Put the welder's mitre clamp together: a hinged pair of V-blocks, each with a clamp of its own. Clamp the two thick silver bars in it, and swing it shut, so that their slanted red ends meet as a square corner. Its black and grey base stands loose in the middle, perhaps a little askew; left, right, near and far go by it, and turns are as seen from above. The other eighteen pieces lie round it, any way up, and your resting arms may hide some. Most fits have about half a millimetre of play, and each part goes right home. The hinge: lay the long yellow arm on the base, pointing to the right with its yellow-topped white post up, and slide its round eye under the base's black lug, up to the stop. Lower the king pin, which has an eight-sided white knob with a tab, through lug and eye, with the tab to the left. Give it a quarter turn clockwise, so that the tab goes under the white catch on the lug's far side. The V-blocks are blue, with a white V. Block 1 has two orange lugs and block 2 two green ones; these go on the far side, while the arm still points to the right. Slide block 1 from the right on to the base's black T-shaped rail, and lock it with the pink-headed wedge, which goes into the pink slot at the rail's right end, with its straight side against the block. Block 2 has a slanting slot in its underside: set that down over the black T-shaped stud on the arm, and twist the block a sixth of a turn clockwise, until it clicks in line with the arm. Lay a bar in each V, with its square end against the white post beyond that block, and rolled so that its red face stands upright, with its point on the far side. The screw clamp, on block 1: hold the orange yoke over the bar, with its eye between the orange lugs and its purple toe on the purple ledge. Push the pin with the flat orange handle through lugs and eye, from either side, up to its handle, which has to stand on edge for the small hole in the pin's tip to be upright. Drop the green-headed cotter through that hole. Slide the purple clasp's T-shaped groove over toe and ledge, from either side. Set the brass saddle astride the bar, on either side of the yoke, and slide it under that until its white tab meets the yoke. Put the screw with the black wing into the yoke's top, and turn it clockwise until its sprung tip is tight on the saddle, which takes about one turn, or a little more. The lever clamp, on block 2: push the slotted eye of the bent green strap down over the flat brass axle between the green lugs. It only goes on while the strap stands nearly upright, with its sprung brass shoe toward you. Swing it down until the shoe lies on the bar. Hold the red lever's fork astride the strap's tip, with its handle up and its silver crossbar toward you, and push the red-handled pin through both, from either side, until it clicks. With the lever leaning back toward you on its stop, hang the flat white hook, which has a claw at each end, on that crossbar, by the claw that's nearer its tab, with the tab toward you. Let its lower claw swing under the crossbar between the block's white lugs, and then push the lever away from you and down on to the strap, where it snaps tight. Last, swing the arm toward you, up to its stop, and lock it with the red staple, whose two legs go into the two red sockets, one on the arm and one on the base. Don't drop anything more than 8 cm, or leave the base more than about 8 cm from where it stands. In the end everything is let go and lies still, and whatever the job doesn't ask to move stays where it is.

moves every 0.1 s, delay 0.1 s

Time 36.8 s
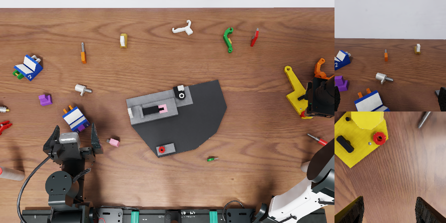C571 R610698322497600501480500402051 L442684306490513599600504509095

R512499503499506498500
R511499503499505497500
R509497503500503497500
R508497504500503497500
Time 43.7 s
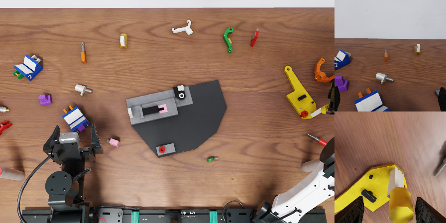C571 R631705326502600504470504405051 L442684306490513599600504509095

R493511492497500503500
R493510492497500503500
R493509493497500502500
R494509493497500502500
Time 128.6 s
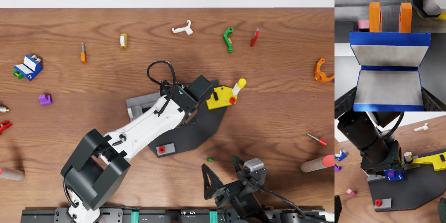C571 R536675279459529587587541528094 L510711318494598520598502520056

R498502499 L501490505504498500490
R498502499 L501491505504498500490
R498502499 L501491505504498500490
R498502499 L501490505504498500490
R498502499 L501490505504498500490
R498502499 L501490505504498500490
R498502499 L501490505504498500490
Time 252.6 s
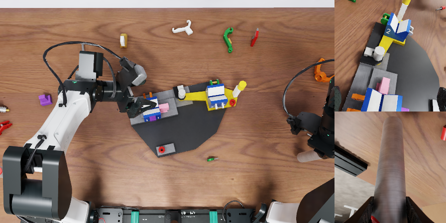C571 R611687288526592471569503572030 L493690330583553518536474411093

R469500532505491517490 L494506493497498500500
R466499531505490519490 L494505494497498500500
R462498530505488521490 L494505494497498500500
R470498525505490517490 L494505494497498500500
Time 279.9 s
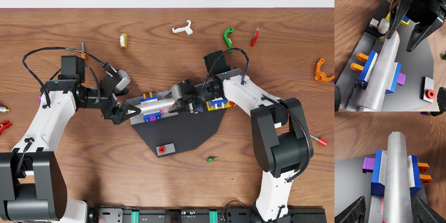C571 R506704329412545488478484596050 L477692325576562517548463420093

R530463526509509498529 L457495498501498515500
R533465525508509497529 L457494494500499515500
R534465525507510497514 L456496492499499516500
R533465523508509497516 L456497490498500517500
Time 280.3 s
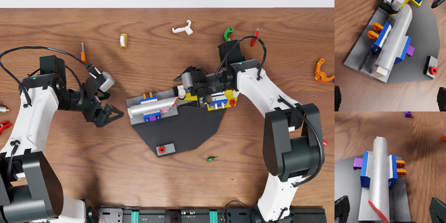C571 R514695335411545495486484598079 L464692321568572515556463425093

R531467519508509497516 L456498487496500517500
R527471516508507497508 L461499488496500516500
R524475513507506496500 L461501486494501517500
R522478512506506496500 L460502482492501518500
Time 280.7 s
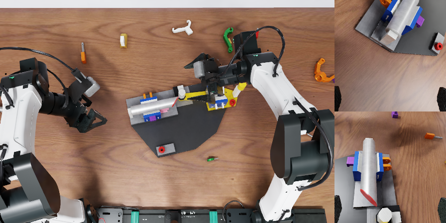C571 R520688339411545501492483598094 L453692315557581509562464430093

R519482510507505496500 L465502486493501516500
R516485508507504496500 L463504485492501517500
R513488507506504496500 L461506482489501518500
R512489506506503496500 L468505487491501515500
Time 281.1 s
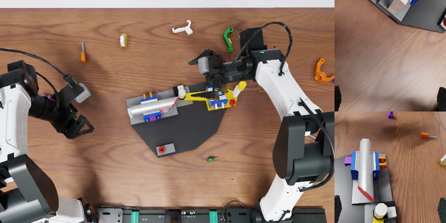C571 R521686340411545503494482598094 L443693309545589500568466435093

R512490505506503496500 L465507487490501516491
R512490506506503496500 L462509484487501518491
R512490506506503496500 L457511481484500521489
R512490505506503496500 L455512481483499523493
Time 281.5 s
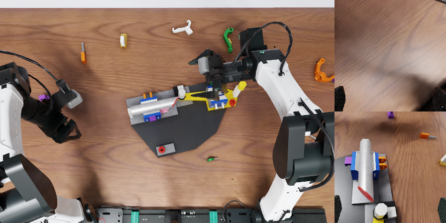C571 R521686340411545503494482598094 L433694303531594490573469439081

R512490506506503496500 L453511482483498524490
R512490505505503496500 L452510482483497524493
R512490505506503496500 L452508482483497525491
R512490506506503496500 L452506482484498526494
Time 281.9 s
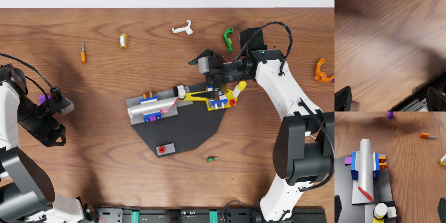C571 R521686340411545503494482598094 L422698298512596476580477444069

R512490506506503496500 L452503482484498526491
R512490506506503496500 L451502481484498527494
R512490506506503496500 L450500480483498526494
R512490506506503496500 L451497479482499526500
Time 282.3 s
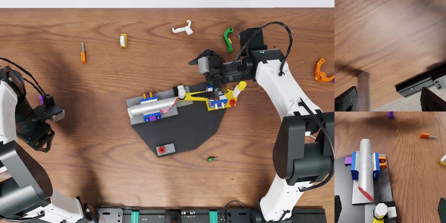C571 R521686340411545503494482598094 L410699292491593463584487448060

R512490506506503496500 L462497485487500520500
R510491506506503496500 L466494486487501518500
R507496504504502496500 L469493485487501516500
R504502501501501497500 L470493484487501515500
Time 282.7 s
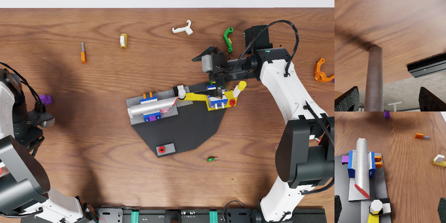C571 R524682341411546507496477597094 L401698288477585453586495449058

R503505501 L476494489490501512500
R502505501 L480494490491501510500
R502505501 L482495490490501508500
R502505501 L483495490491501508500
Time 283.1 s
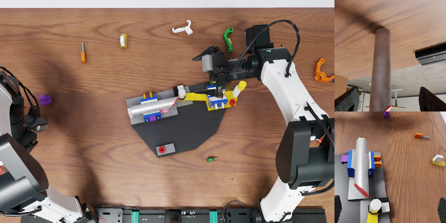C571 R524683341412546507496477597094 L397696284471580448586498449058

R502504501 L483496491491501508500
R502504501 L486496494493501507500
R502504501 L487496493493501506500
R502503501 L487496493492501505500
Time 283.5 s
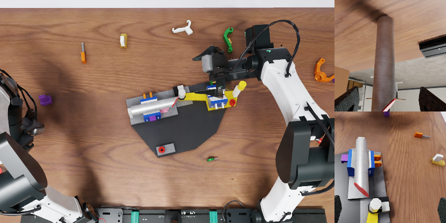C571 R524683341412547507496477597094 L394695283467577445586499448058

R502503501 L486496492492501505500
R502503501 L488497494493501505500
R502503501 L490498497495501505500
R502503501 L491498498495501504500
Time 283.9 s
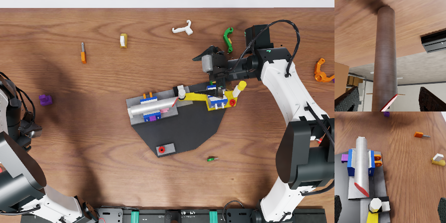C571 R524683341412547507496477597094 L393694281466574442586499448058

R501503501 L492499498495501503500
R501503501 L493499498496501503500
R501503501 L493499499496501503500
R501502501 L493499499496501503500
R501502501 L493499499496501503500
R501503501 L493499499496501503500
R501503501 L493499499496501503500
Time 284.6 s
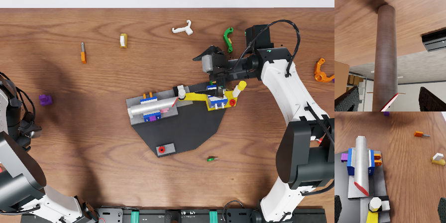C571 R524683341412547507496477597094 L392694281465573442585499448058

R501503500 L494499499497500503500
R501503501 L495498500498500503500
R501503501 L496498501
R501503501 L497498501
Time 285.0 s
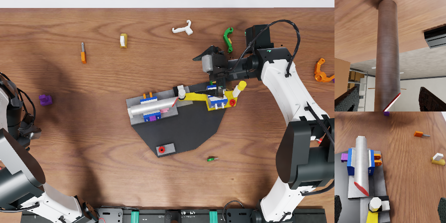C571 R524683341412547507496477597094 L391694280464571439585499447058

R501503501 L498499501
R501503501 L498499501
R501502500 L499499501
R500502500 L499499501
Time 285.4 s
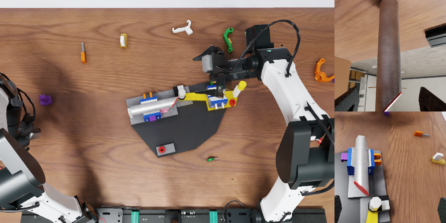C571 R524683341412547508496477597094 L391694280463571439585499447058

hold
L499499501
hold
L499499501
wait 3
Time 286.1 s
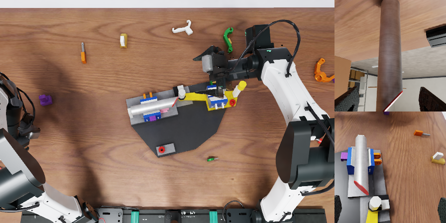C571 R524683341412548508496477597094 L391694280463570439585500448058

hold
L500501499500504500500
L501502498501509500500
L502503497500513500500
L505501493499515499500
L501501492499512499500
L499505491499509499500
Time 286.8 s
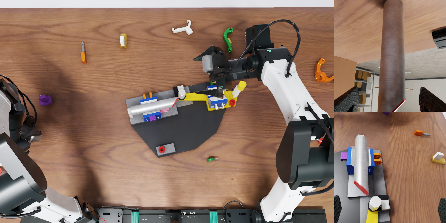C571 R524683341412548508496477597094 L390696279457571443580501440058

L497508490499506499500
L497509489499505498500
L498505489499503499500
L499503490499503499500
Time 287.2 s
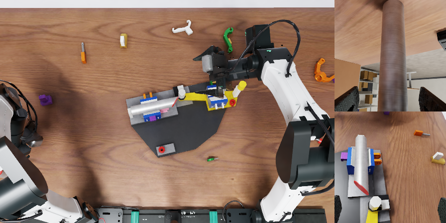C571 R524683341412548508496477597094 L388699277456570444578500438058

L499503491500503499500
L498504491
L499503491
L499503492
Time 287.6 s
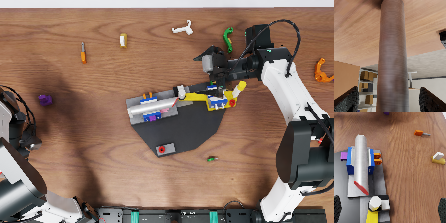C571 R524683341412548508496477597094 L387701276456571444578499437058

L500503492
L501501493
L502500494
L502499496
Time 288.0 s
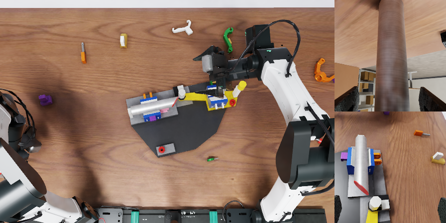C571 R524683341412548508496477597094 L386702275456570444578499437058

L502499496
L502498496
L502498496
L502498497
L502498497
L502499497
L502499497
L502498497
L502498497
L502498497
L502499497
L502499497
L502499497
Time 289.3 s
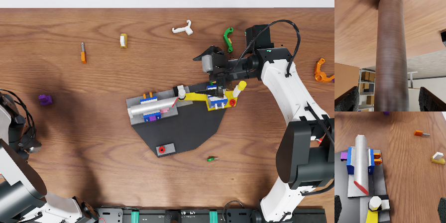C571 R524683341412548508496477597094 L386702274456571445577499437058

L502499497
L502499497
L502499497
L502499497
L502500497
L502500497
L502500498
L501500498
L501499498
L501499498500501500460
L501499498500501500460
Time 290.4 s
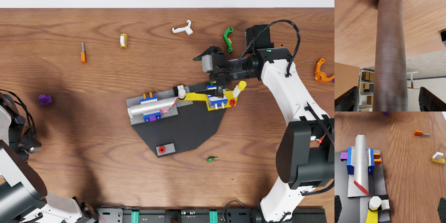C571 R524683341412548508496477597094 L387702274456571445577499436037

L501500498501501501463
L501500498501501501471
L501500498501501500471
L501500498500501500471
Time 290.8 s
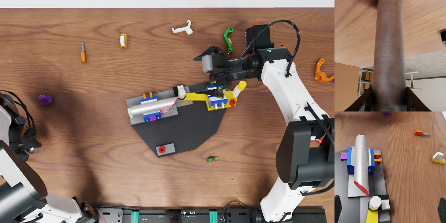C571 R524683341412548508496477597094 L387702274455571445577499436030

R504500499499502501500 L501492498
R507500498499504501500 L501484498
R511498496498507501500 L501471502502501501490
R514491495498509502500 L499458507504502502490
R515485494499510502500 L501465525511504504490
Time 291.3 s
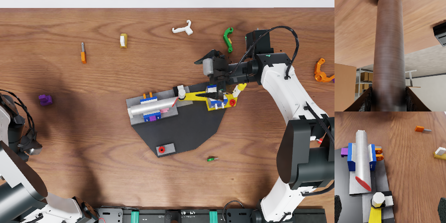C571 R526687340413548509499479598094 L388699273458571443577495437030

R514482493499510503500 L507478537516506503490
R513485493498510503500 L514491544517507500490
R514487492497511503500 L520495546518507499490
R515488490497512504500 L522494547520506498490
